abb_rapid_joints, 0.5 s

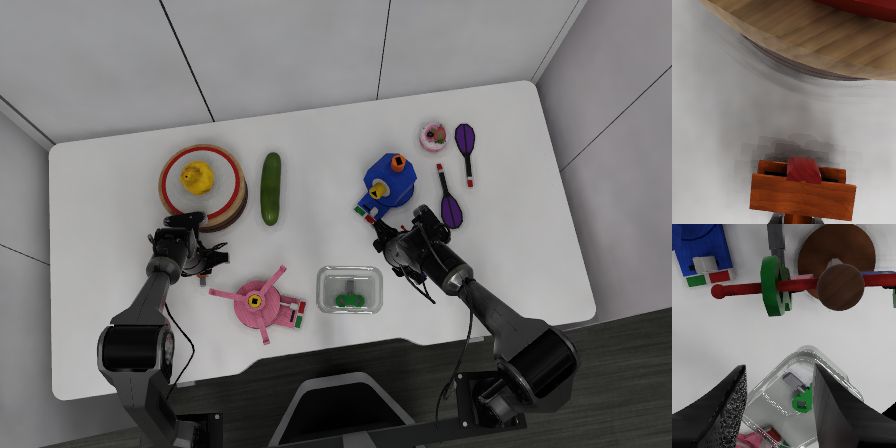R joints 31 95 -65 0 51 88, 300 -139 138, 18 11 -98, -83 -51 -22, 37. L joints -8 112 -67 0 47 -5, 345 263 30, 0 0 -100, -3 -100 0, 14. Camera 65 2 1257, 27 -3 -96, -13 -99 0
T_ROB_R: MoveAbsJ [31.2,95.3,-64.5,-0.4,51.4,87.8], vmax, fine, tool0;
T_ROB_R: g_MoveTo 36.6;
T_ROB_L: MoveAbsJ [-7.9,112.0,-66.8,-0.5,46.6,-5.2], vmax, fine, tool0;
T_ROB_L: g_MoveTo 13.9;

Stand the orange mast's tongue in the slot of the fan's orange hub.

T_ROB_L: MoveAbsJ [-7.9,111.7,-67.8,-0.4,47.8,-4.9], vmax, fine, tool0;
T_ROB_L: g_MoveTo 0.0;
